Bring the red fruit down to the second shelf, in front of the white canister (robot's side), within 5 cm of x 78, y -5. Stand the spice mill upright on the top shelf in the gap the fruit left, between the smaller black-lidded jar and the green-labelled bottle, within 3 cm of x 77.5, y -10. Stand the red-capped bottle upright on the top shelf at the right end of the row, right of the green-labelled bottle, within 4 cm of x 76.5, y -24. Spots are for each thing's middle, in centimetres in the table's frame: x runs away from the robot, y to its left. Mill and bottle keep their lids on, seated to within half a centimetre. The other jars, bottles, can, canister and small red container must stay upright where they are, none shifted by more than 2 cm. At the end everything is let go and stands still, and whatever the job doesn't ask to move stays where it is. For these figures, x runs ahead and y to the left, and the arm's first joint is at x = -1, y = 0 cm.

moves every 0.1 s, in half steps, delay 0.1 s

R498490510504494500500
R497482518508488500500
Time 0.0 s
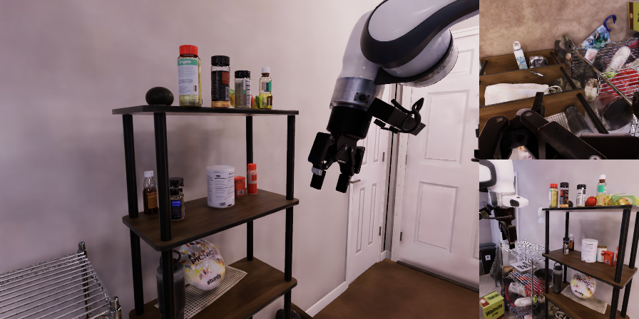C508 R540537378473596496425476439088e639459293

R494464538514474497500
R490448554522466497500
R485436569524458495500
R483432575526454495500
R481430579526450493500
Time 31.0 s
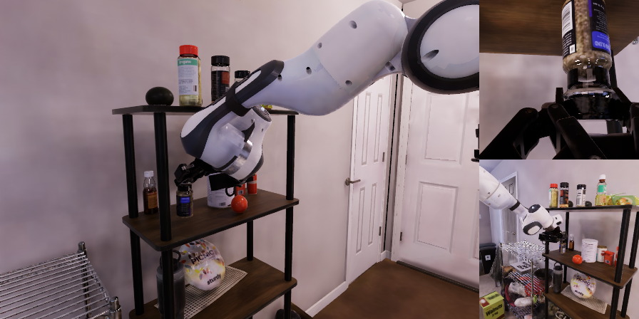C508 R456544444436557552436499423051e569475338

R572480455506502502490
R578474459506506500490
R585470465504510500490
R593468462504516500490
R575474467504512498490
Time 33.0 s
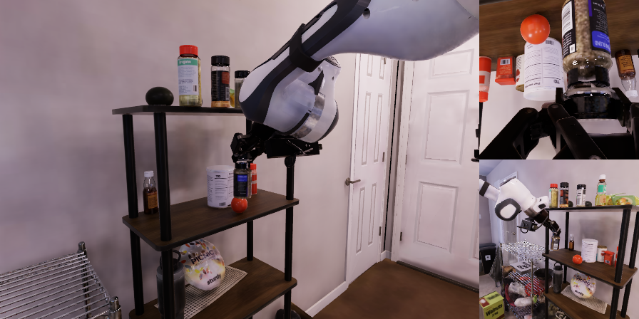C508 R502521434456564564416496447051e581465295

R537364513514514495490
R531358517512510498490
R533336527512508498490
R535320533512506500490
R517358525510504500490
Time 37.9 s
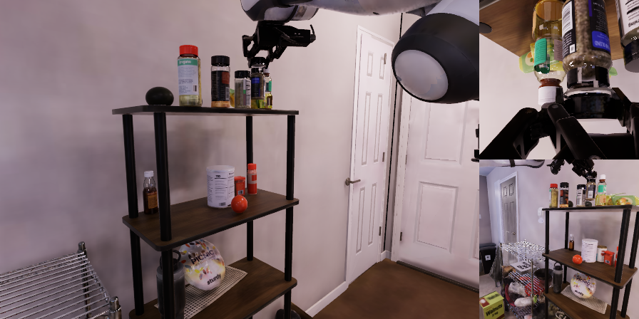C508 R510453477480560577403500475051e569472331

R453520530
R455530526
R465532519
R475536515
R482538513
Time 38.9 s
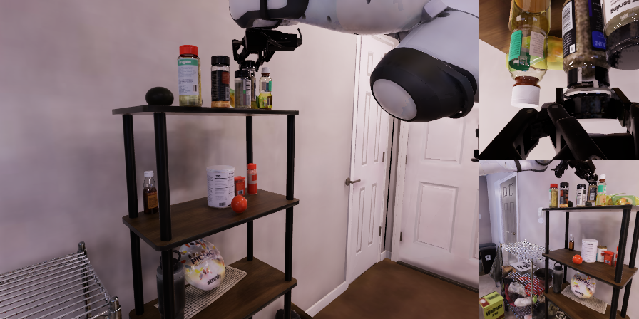C508 R504456480481560578403501476051e567476338

R492544506
R492540506
R494534508
R496528508
R498524508
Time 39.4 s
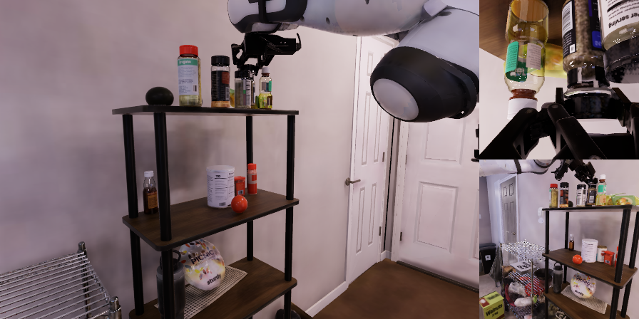C508 R504459480481561577403501476051e567476337

R498522508
R496522508504502500515
R496520508504502500515
R496522508504502500515
R498524508502502500510
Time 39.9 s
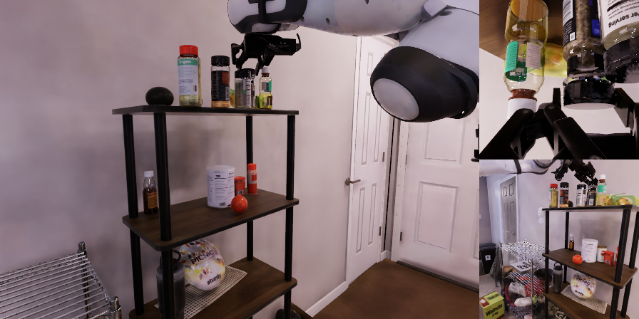C508 R503458480481560577403500476064e566476337

R498528508
R498528508
R498530508
R498530508
R498530508
R498530508
R498530508
R498526508
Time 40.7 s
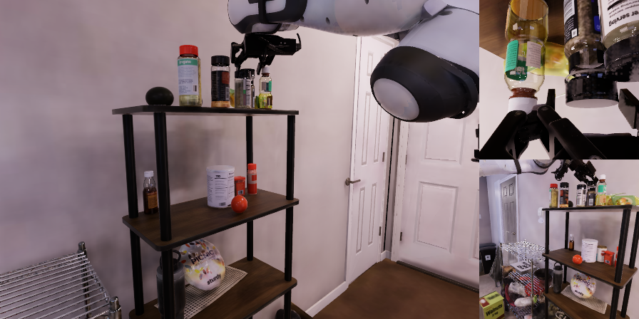C508 R504459480481560577403500476066e566477337

R498518506
R498510502
hold
hold
hold
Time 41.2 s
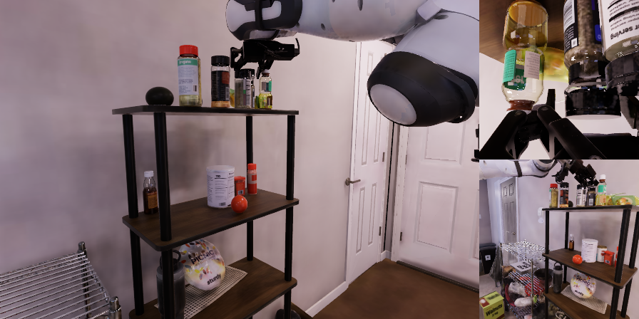C508 R503462481482560578403501477066e565478336

hold
hold
R504492488
R507482476
R518464451
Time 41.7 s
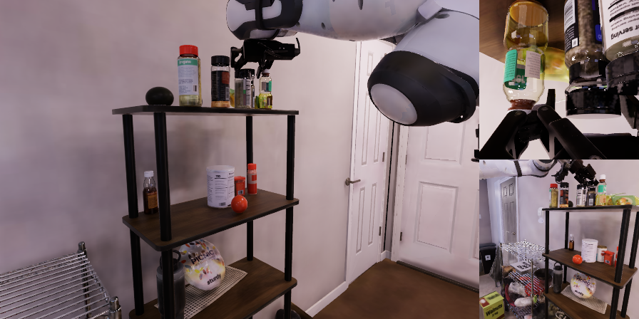C508 R504461480482560578403501477066e565477334

R527454431498496500500
R543456420494492500500
R557466416490488498500
R563482423488486498500
R569502427486484499500
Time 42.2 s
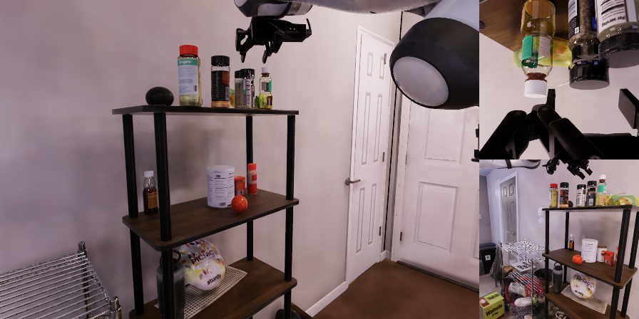C508 R510449467480558579403501474066e568471322

R569516429486484497500
R564548439486486497500
R556574450488488496500e555470424
R541598470492492498500e537482434
R529612485496496498500
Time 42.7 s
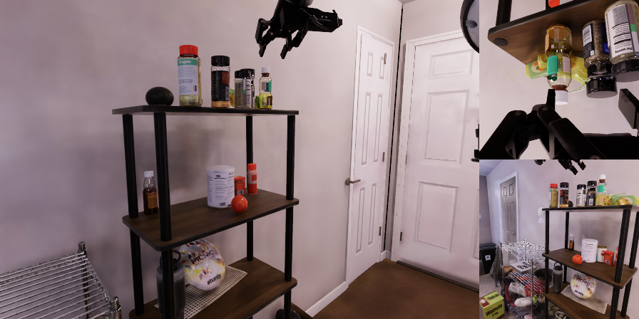C508 R523453457474562574405499468066e576465308

R522616493
R514588497
R514582499
R512582500502502498500
R510594502
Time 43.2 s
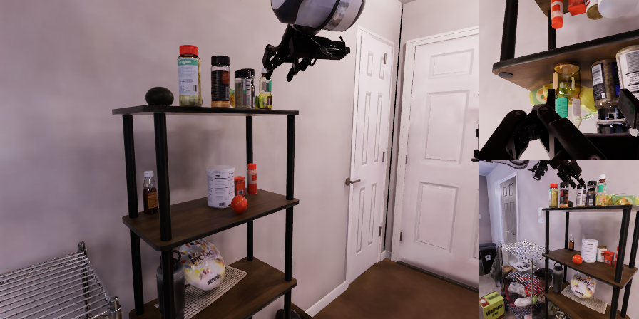C508 R526470457474563574405499468066e578465301

R508580500
R506584500500502496500
R502588502500502498500
R500598504502502498500
R498584504
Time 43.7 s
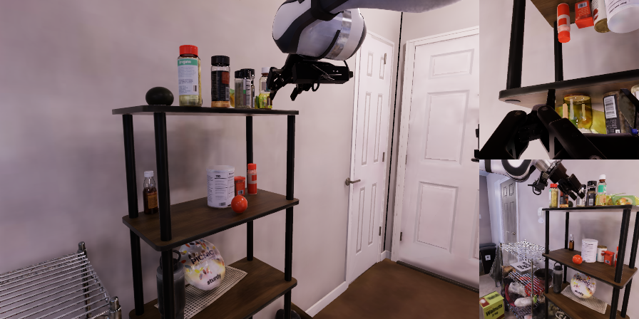C508 R529485457476562575405499470066e577466298

R500586504500502498500
R500588502
R500598504500500498500
R496582504
R494586504500500500500
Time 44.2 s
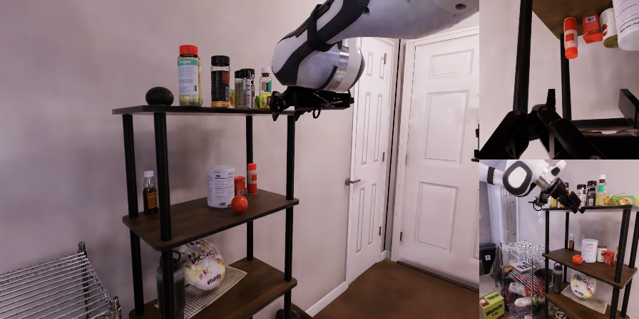C508 R532501458479561576404500473066e576467298

R492588508
R494598512500500500500
R492582512
R489582518500498502500
R483584525
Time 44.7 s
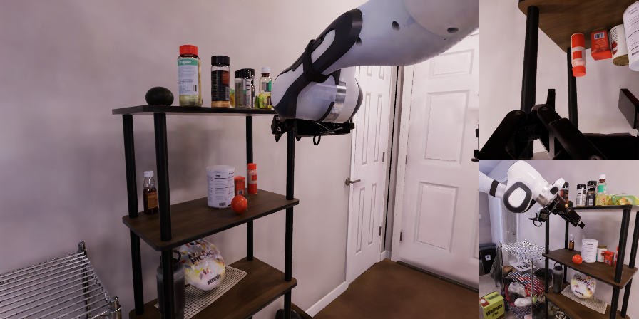C508 R534515459482560578403502476066e574467301

R481594529500498504500
R481578525
R473572533500498504500
R464568541502498506500
R456572552502498506500
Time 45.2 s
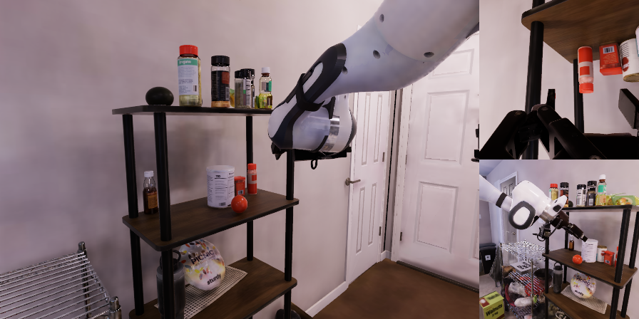C508 R535531464484559579402503478066e572468310

R458552544502498508500
R450536554502498510500
R439524565504498510500
R429524575504500512500
R439516565504500510500
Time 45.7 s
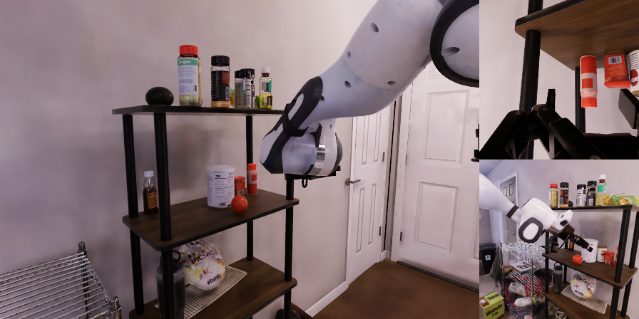C508 R530542474485556581402503479066e568472323

R439518571506502508500
R435520577506502508500
R427524585508504508500
R435520575508504506500
R437520581506504506500
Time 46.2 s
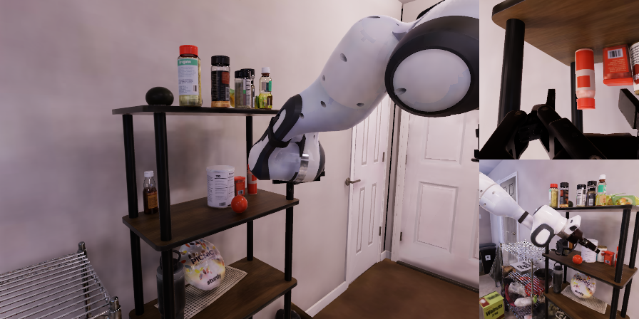C508 R524545485485553584402502481066e562480333

R437522581506504506500
R437522581504502506500
R445518564500500506500
R450516558498500506500
R454512552496500506500
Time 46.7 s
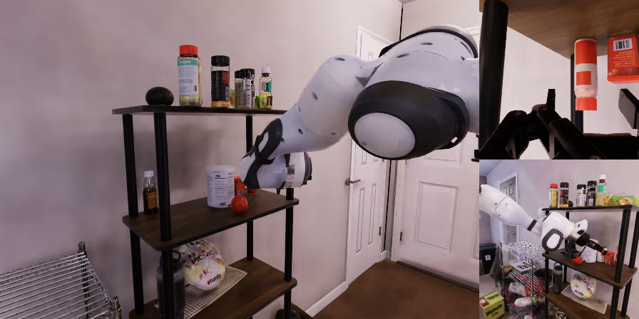C508 R519548497487549586401504484066e555490340

R456510546496500506500
R460508542496500506500
R463508537496500506500
R467506529496500506500
R469506527496500506500
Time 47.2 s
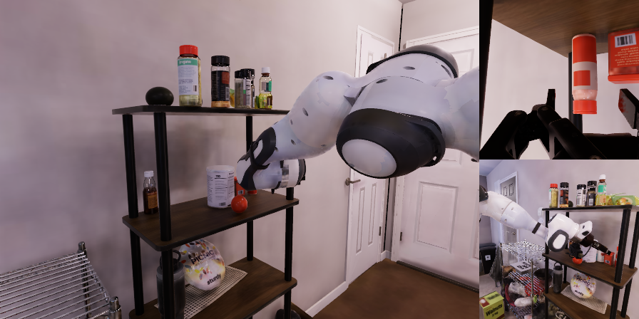C508 R517549502488549586401503484066e553496344

R471506525496500506500
R471506527496500504500
R471506527
R473504523
R475504517496500504500
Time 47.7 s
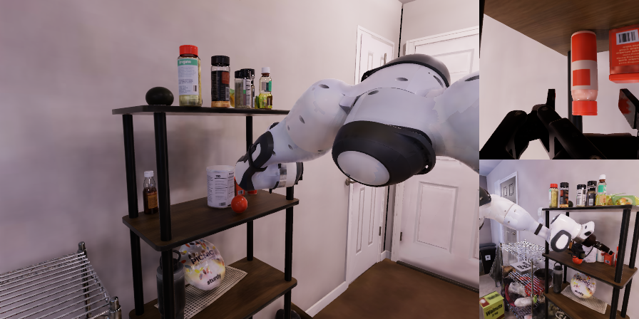C508 R516549505488549586401503485066e553499346

R476504513496500504500
R478504509496500506500
R478504509496500506500
R478504507496500506500
R478504507496500504500
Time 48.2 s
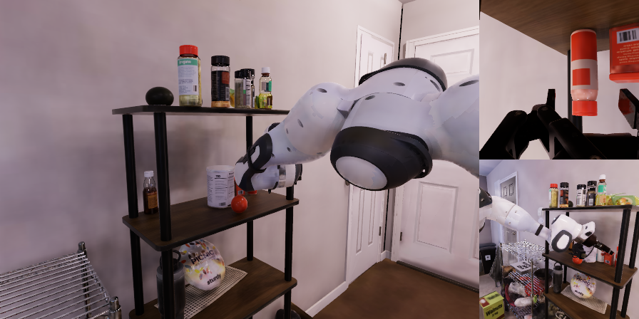C508 R515549506488548587401502485066e552500347

R478504507496498504500
R480504507496498504500e504502512
R480504507496498504500
R480504507496498504500
R478504507496498504500
R478504507496498504500
R480504507496498504500
R482504507494500504500
R482506505494500504500
R484506505
R484504505
